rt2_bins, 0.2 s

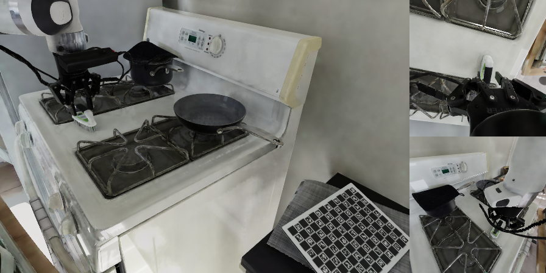R 369 248 57, 0 1 -100, -100 -3 0, 48. Camera 62 -462 403, 66 53 -53, 64 -77 4

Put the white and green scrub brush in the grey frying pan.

0 128 128 128 128 128 128 116
